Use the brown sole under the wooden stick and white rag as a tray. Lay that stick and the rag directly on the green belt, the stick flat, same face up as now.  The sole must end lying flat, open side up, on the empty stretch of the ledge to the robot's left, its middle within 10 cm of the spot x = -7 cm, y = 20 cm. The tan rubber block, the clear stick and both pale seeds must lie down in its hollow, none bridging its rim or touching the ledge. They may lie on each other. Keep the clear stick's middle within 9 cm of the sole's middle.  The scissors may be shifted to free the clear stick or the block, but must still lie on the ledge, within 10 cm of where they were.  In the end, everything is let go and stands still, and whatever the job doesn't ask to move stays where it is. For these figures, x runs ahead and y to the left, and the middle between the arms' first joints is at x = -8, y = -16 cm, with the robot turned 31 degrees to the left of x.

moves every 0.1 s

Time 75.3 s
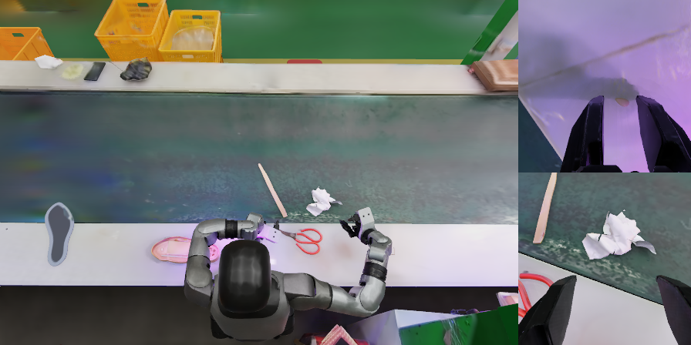C556 R581730359471559575594503535060e571702283 L497760345507600499467501406017e455709333

L499503499500500501477
L498503498499500501490
L498503497
L498503497
L498503497
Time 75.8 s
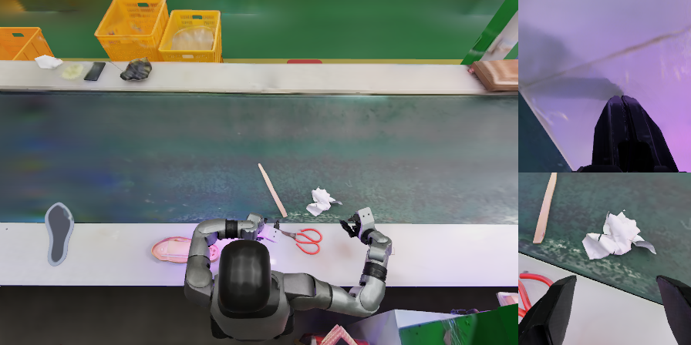C556 R581730359471559575594503535060e571702283 L497760346507600500467502406000e456708333

L498494497
L498485497
L499474498
L501467500
L502470500
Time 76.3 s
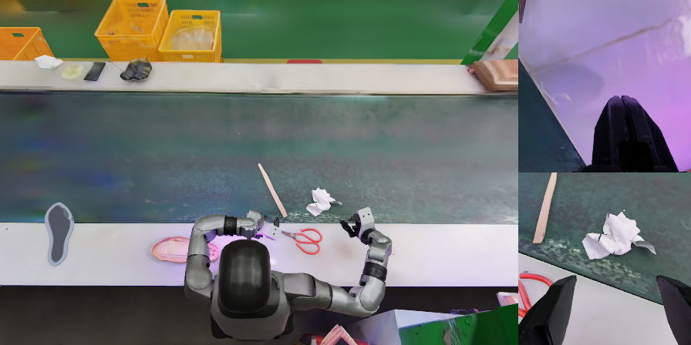C556 R581730359471559575594503535060e571702283 L496752345505600499467501406000e455703335

L502475499
L501485499
L501492500
L501496501
L501496502
